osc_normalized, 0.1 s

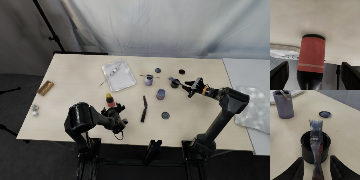R 427 -302 65, 54 73 -42, 82 -57 7, 35. L 236 202 67, 74 29 -61, -42 90 -9, 75. Camera -148 30 931, 52 2 -86, 4 -100 0

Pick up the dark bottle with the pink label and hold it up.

[0.000, 0.000, 0.000, 0.000, 0.000, 0.000, 0.28, 0.015, -0.004, -0.008, 0.031, -0.002, -0.013, -0.48]
